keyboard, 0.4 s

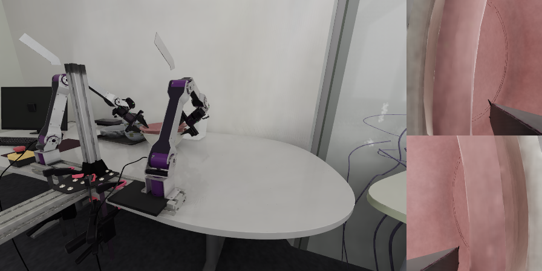R -137 228 936, -69 64 35, 57 77 -29, 49. L -362 236 994, 75 66 0, 66 -75 0, 46. Camera 348, 0 27 96, 100 0 0

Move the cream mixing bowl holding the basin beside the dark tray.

-
